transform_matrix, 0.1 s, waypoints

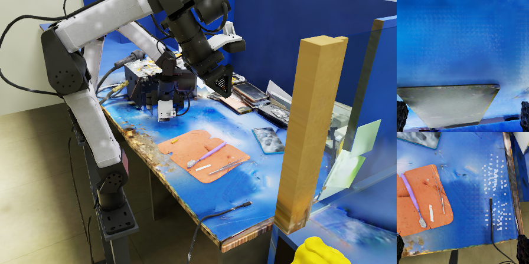R 273 -279 308, 49 -1 -87, -3 -100 0, 94. L 298 206 19, 6 45 -89, -97 24 6, 93. Camera -76 -936 606, 36 79 -50, 91 -42 0
right matrix: 0.871 -0.030 0.490 0.273 -0.028 -1.000 -0.011 -0.279 0.490 -0.004 -0.872 0.308; gripper: 0.094
left matrix: -0.244 -0.968 0.058 0.298 -0.861 0.244 0.446 0.206 -0.445 0.059 -0.893 0.019; gripper: 0.093

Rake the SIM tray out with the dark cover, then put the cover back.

right matrix: 0.871 -0.029 0.490 0.273 -0.028 -1.000 -0.011 -0.279 0.490 -0.004 -0.872 0.308
left matrix: -0.284 -0.957 0.057 0.306 -0.930 0.289 0.228 0.200 -0.235 0.012 -0.972 0.021; gripper: 0.094
